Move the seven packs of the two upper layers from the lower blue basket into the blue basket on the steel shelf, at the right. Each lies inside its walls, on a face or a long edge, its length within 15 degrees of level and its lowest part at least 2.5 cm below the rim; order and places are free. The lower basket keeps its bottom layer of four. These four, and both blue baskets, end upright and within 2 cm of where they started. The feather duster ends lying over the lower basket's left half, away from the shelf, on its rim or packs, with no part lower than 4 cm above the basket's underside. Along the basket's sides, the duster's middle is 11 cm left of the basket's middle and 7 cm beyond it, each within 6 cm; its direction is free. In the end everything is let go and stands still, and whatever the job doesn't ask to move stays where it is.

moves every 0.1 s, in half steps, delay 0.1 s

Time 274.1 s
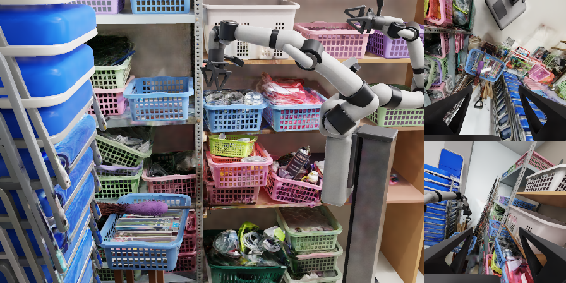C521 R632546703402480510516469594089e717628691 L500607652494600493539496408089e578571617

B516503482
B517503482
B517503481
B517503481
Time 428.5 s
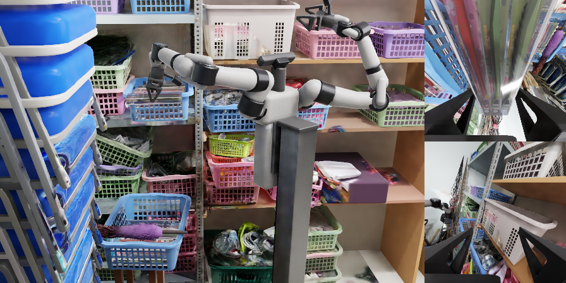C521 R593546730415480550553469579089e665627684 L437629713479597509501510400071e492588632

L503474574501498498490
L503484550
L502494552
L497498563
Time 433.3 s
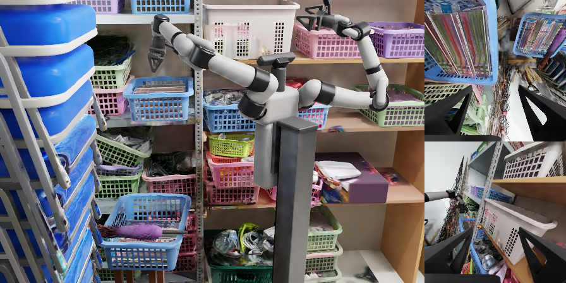C521 R593546730415480550553469579089e665627684 L437605734479597509502510401088e491578655

hold
hold
hold
hold
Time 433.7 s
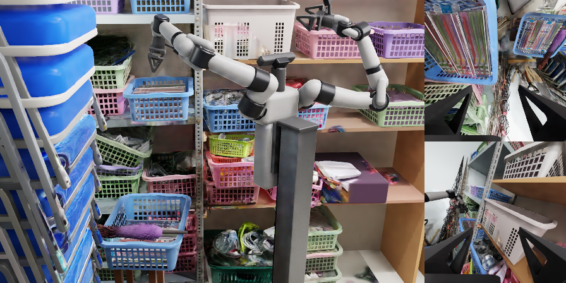C521 R593546730415480550553469579089e665627684 L437605734479597509502510401088e491578655

done
